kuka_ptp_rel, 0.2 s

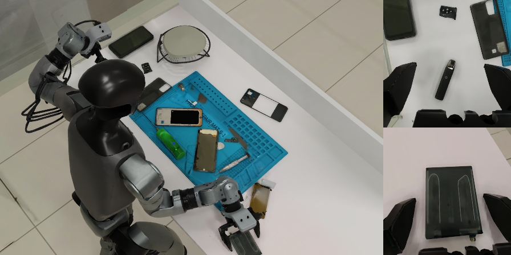R joints -24 4 -33 -7 41 21 -85, 175 -346 10, -16 -71 -69, -98 22 0, 82. L joints 14 71 54 -18 -13 81 -71, 188 369 144, 50 -8 -86, -17 -99 0, 82. Camera -201 -585 1284, 33 42 -85, 79 -62 0

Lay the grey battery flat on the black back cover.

R: PTP_REL {A1 -0.20, A2 -0.05, A3 -0.11, A4 0.33, A5 -0.17, A6 -0.32, A7 -0.16}
R: GRIP(49.1)
